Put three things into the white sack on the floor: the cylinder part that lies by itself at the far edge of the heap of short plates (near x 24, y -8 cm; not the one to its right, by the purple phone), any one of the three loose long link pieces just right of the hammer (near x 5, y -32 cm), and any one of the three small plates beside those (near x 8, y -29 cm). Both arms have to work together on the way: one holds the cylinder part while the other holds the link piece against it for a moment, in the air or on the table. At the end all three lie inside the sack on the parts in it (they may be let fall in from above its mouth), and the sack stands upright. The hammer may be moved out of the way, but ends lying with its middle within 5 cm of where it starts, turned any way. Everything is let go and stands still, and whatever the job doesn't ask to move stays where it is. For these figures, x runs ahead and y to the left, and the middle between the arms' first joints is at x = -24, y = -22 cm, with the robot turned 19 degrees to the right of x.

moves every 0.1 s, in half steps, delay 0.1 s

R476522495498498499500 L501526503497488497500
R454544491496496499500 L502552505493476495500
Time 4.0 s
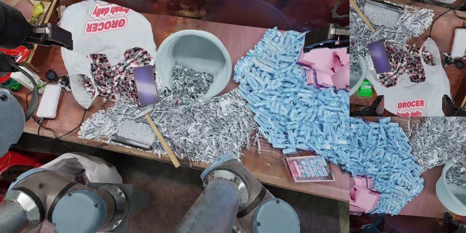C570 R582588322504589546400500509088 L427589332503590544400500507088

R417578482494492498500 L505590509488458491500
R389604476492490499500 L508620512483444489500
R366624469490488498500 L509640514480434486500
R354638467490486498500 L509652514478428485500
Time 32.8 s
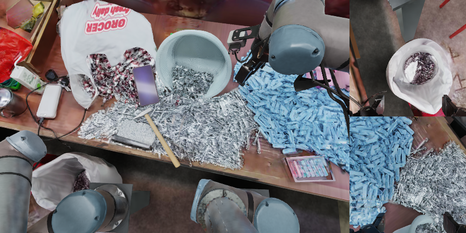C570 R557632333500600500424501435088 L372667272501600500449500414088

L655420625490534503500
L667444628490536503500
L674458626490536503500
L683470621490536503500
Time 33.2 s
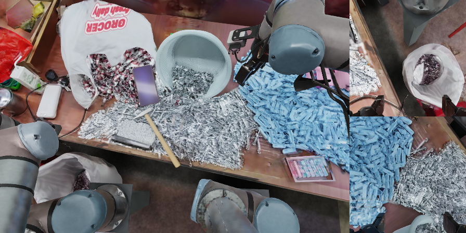C570 R557632333500600500424501435088 L390657287500600496438496422088

L687478614491536501500
L696488603489540502500
L702494594489544502500
L706500583487548501500
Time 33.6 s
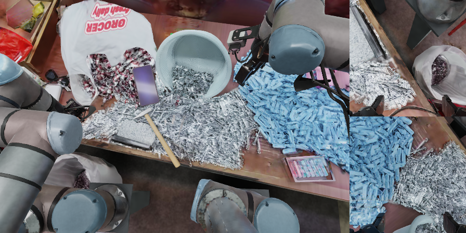C570 R557632333500600500424501435088 L411654301498600492427493432088

L710506572487552501500
L715512560486554503500
L718516551486556503500
L719522543484556502500
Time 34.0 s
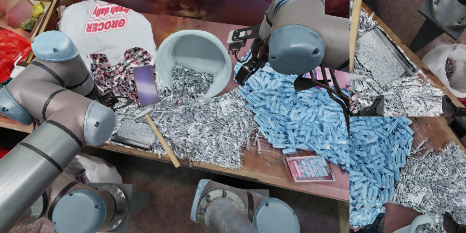C570 R557632333500600500424501435088 L436655310495599487414489450088

L720524537484556502500
L721528533485556500500
L720530530485556500500
L715546528487552501500
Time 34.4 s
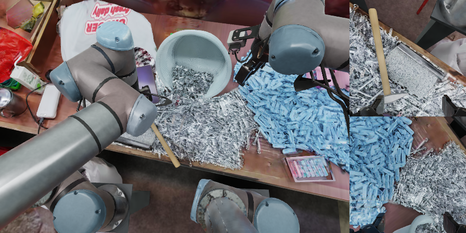C570 R557632333500600500424501435088 L462658315490598482405485472088

L709562526487548501500
L683580520489540502500
L659592515491532501500
L612574510496520500500
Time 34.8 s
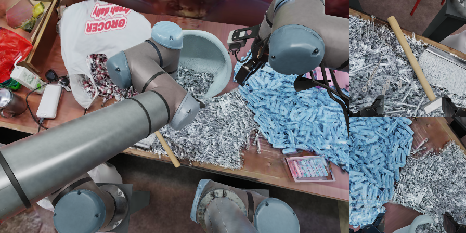C570 R557632333500600500424501435088 L486664319485597479402483492088

L573552505497512501500
L542528502498506499500
L522514500
L513506501
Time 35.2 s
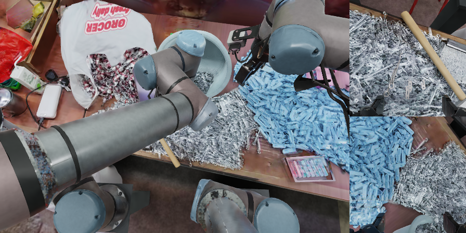C570 R557632333500600500424501435088 L496672320484596479401483499088

L506502500
L506500500
L504498500
L504498500
L504498500
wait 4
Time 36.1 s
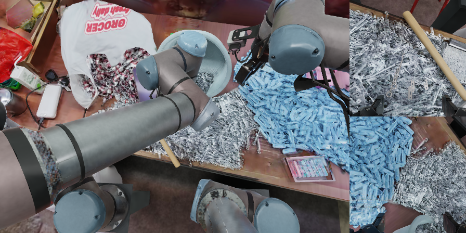C570 R557632333500600500424501435088 L497672320484596478401483499087

hold
hold
hold
hold
L496510499503500499460
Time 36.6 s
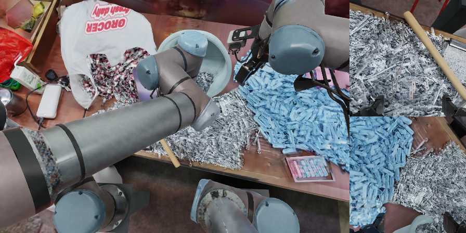C570 R557632333500600500424501435088 L498672319484596478401483499087

L495520496503500497460
L494530493504500495460
L490536492505502493490
L491538490506502491460
